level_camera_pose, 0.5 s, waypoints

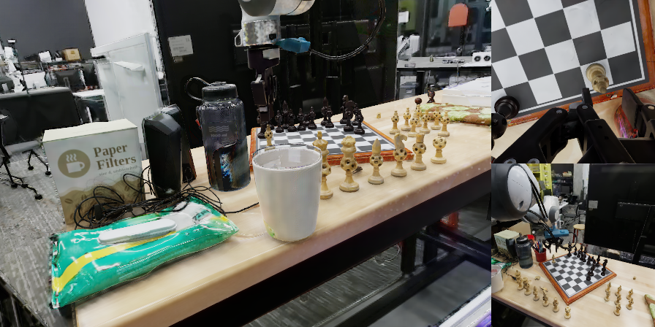R 41 152 799, 0 100 0, -33 0 -95, 36. Camera 266, -3 33 94, 100 9 0
R510538450500600500467500405036

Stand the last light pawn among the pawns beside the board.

R510550449500600499467499406035
